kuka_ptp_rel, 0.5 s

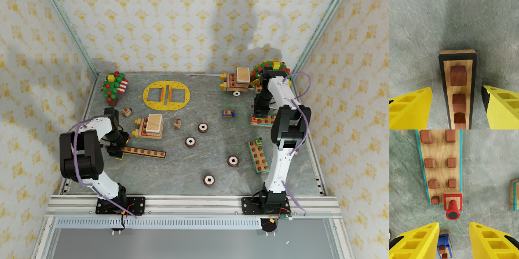R joints -2 123 108 -75 0 97, 416 -311 93, -1 0 -100, -99 14 1, 34. L joints 11 95 51 -47 0 -74, 255 338 17, -2 0 -100, 99 -14 -2, 58. Camera -165 3 954, 49 -1 -87, 0 -100 1

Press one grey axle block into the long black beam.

R: GRIP(34.1)
L: PTP_REL {A1 0.13, A2 -0.10, A3 -0.12, A4 0.12, A5 0.37, A6 -0.19}
L: GRIP(14.9)
